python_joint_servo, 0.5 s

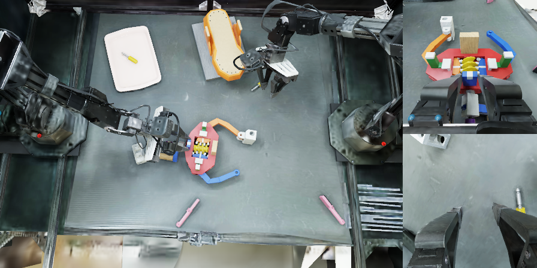R joints -40 9 26 30 72 -78, 109 -179 65, -51 11 -85, 79 44 -42, 38. L joints -9 2 57 -3 -31 3, -60 62 65, -13 -85 -51, -99 14 0, 21. Camera -284 22 937, 28 0 -96, 2 -100 1
right.servo_j([-0.693, 0.154, 0.462, 0.521, 1.251, -1.356])
right.gripper.move(0.038)
left.servo_j([-0.163, 0.038, 0.988, -0.056, -0.534, 0.045])
left.gripper.move(0.021)

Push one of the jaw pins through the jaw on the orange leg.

right.servo_j([-1.023, 0.248, 0.529, 0.756, 1.309, -1.970])
right.gripper.move(0.037)
left.gripper.move(0.000)
